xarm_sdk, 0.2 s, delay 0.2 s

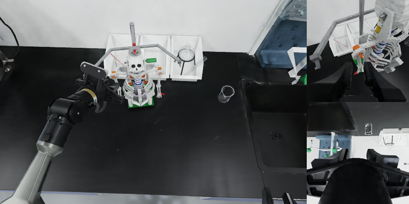R 209 -332 267, 85 -16 -50, 17 99 -3, 33. L 536 145 271, 76 -28 -59, -37 -93 -3, 20. Camera 170 -13 839, 47 2 -88, 4 -100 0
right.set_servo_cartesian([209.4, -332.3, 266.6, -176.2, 60.2, 173.8])
right.set_gripper_position(284)
left.set_servo_cartesian([536.1, 145.2, 271.2, -177.5, -54.0, -23.7])
left.set_gripper_position(172)

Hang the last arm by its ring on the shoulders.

right.set_gripper_position(293)
left.set_servo_cartesian([494.1, 161.4, 300.2, -177.8, -53.4, -23.5])
left.set_gripper_position(173)
